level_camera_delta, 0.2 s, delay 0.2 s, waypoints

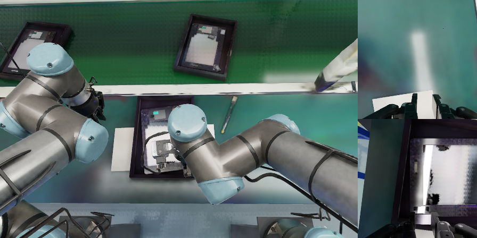R -3 712 174, -1 100 1, -12 -1 99, 27. L -279 670 288, -1 100 -2, 18 2 98, 26. Camera 779, -3 91 40, 100 4 0

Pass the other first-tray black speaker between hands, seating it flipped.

R500507499499499499473 L500501499503500500501
